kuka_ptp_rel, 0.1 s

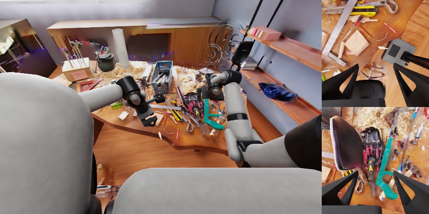R joints -12 3 4 -106 26 90 19, 592 -199 149, 46 0 -89, 0 -100 0, 89. L joints -39 53 -51 -122 28 66 -28, 453 117 139, 13 -27 -95, -89 -45 0, 89. Torso joints 633. Base. Camera 64 62 626, 69 0 -72, 0 -100 0

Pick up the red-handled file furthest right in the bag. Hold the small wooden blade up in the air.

L: GRIP(90.0)
SET_base({forward 4.9, left -0.8, turn_left 0.00})
